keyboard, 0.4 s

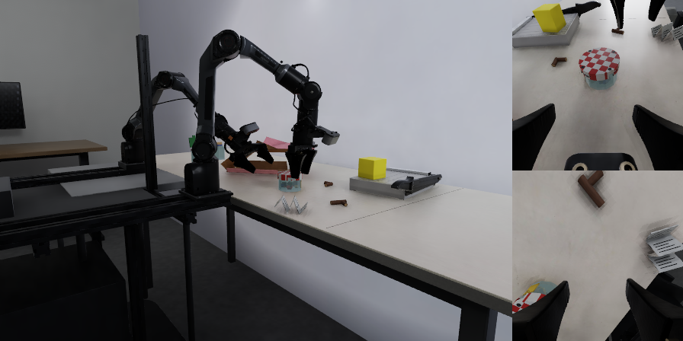R 125 186 989, -6 100 0, -47 -3 -88, 70. L 16 199 1202, 70 55 -46, -63 17 -76, 96. Camera 271, 0 18 98, 100 1 0

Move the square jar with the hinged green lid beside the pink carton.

R> d7 s47 i1 q5 j1 x1 L> a27 r14 w36 i9 j1 x1
